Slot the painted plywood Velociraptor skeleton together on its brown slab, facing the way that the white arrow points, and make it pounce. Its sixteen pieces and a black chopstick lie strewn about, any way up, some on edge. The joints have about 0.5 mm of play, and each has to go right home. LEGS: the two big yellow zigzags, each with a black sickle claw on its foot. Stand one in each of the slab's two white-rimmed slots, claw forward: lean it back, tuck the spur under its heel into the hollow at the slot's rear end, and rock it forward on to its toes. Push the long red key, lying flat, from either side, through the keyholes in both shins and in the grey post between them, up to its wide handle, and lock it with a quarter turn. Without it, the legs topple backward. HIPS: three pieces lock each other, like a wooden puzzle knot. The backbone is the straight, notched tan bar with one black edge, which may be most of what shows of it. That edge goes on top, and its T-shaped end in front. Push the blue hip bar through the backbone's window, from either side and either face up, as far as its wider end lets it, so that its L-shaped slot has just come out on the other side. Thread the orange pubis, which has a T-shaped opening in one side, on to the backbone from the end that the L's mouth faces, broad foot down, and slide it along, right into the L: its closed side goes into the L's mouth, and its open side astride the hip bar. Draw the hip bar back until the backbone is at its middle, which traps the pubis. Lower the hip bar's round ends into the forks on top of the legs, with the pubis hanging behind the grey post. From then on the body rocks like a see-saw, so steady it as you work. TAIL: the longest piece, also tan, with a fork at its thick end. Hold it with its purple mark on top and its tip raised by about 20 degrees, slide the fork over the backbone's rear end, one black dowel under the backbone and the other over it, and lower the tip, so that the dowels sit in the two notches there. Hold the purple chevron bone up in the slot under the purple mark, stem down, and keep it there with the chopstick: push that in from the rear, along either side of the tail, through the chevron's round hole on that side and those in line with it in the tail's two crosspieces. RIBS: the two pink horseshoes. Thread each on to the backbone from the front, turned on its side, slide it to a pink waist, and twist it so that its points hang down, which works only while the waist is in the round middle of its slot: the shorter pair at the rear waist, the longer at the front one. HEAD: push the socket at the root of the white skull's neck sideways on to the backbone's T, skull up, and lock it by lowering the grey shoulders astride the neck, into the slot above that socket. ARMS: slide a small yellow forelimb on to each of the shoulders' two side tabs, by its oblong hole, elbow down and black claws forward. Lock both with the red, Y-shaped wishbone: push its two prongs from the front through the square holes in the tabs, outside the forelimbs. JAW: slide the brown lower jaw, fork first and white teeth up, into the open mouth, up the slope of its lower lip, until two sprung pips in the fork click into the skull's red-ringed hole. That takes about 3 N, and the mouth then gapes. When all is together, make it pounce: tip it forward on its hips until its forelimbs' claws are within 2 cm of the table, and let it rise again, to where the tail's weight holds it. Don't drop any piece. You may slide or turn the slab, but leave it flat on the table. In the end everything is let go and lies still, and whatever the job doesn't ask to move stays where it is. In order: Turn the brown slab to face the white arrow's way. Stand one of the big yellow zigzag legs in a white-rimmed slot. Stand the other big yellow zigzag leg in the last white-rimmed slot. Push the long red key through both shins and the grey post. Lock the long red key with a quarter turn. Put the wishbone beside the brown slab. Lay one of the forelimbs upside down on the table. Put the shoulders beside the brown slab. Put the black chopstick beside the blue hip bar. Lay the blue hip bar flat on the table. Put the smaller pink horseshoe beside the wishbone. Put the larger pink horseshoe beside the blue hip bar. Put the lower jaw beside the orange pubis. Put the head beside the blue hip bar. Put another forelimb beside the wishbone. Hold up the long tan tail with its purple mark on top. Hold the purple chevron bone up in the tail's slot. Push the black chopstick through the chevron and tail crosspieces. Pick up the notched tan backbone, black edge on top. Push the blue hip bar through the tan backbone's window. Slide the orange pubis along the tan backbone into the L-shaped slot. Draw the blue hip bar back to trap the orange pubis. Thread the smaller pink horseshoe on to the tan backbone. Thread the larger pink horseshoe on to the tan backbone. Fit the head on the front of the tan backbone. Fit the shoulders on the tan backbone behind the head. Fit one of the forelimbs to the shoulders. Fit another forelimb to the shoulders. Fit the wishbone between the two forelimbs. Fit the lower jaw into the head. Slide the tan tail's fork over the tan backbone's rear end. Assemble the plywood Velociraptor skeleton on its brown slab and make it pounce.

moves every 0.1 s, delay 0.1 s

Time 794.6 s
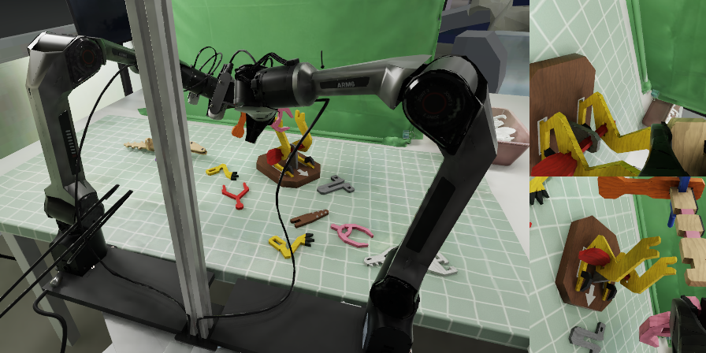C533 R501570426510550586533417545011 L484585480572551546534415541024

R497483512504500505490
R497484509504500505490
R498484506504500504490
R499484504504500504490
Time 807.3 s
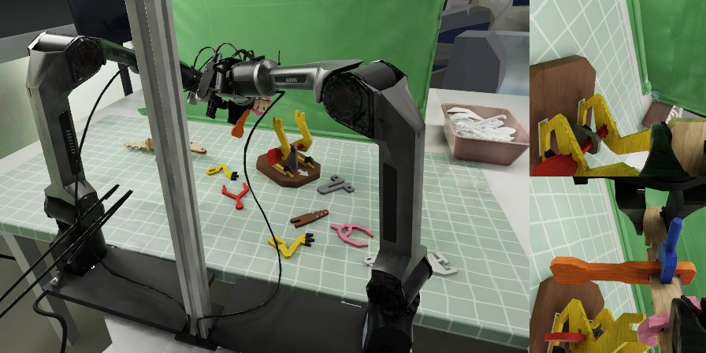C533 R490571453507546588536416541011 L484585481572551547534415541024

R500500499500500503490
R501500499499500505490
R501501499499500506490
R502502498498500507490
R502502498499501505490
R501504497499501504490
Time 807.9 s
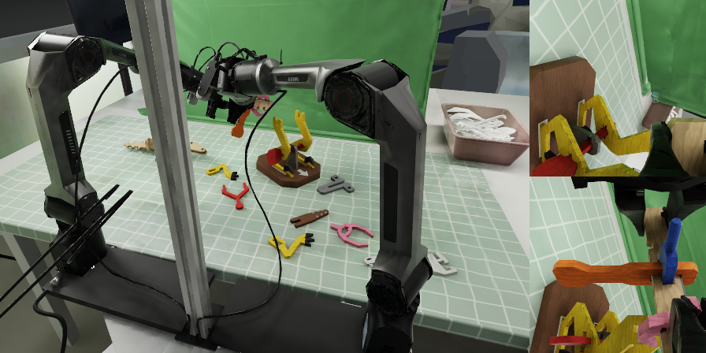C533 R490572453505547588540418542011 L484585481572551547534415541024

R501505496499501503490
R500506496499500503490
R500505496498501504490
R501504497497501505490
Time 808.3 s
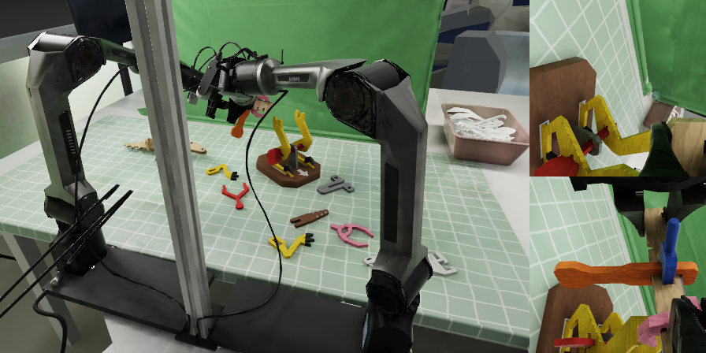C533 R490572453505548588542419542011 L484585481572551547535415540024

R501503498497501505490
R501503498498501504490
R501503498498501503490
R501503497498501503490
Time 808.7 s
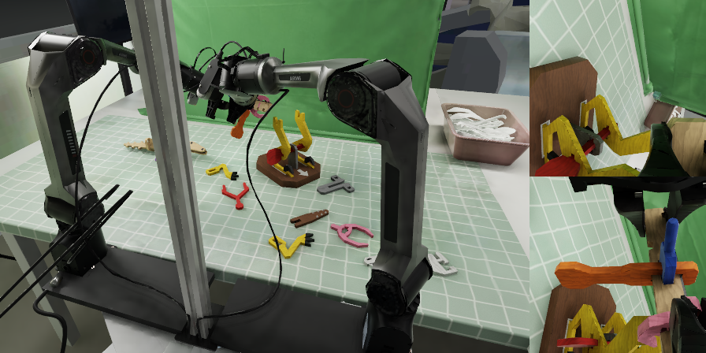C533 R490572453504549587543421543011 L484585481572552547535415540024

R501503497499501503490
R501503497499501503490
R501503498499501503490
R500504498
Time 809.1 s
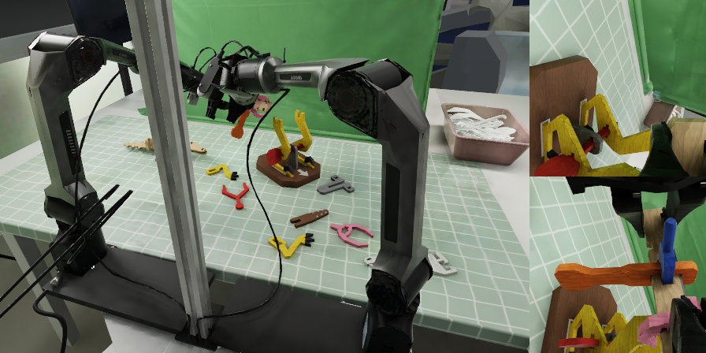C533 R490572453504549587545421542011 L484585481572552546535415541024

R500504498
R500503499
R501502499
R501502500
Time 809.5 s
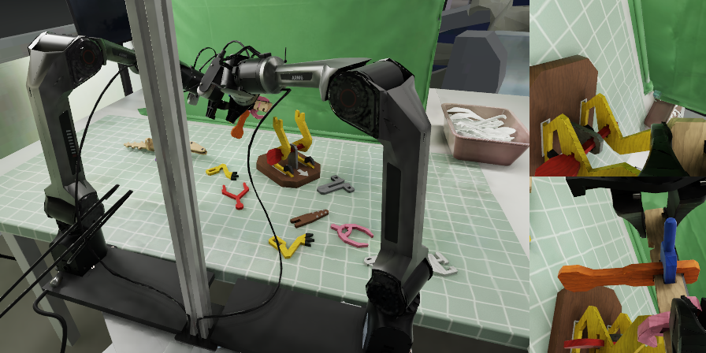C533 R490572452503550587547423543011 L484585480572552546535415540024

hold
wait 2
R501500500497502502490
R501499500495504506490
R502498500494505509490
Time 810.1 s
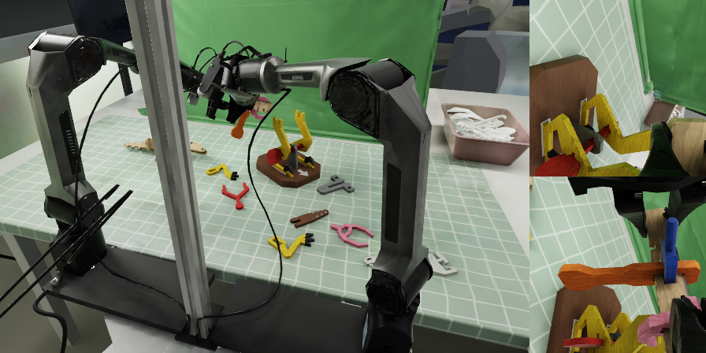C533 R490572452502551586547423543011 L484585480572552546535415540024

R501498501494505511490
R500498501494504510490
R500498501495503510490
R501499500495503509490
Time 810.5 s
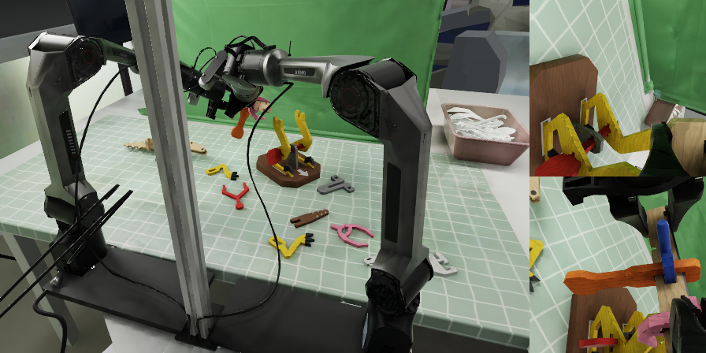C533 R490572452500556583557432546011 L484585480572552546535415540024

R501499500495503509490
R501498501495504510490
R501497501495504511490
R502496502494504513490
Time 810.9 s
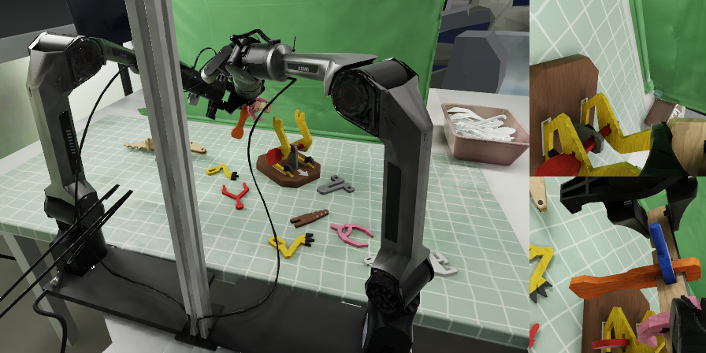C533 R491572452497560580564440547011 L484586480572552546535415540024

R502496502493504515490
R503495502491505518490
R504494503491506519490
R504495502490506520490
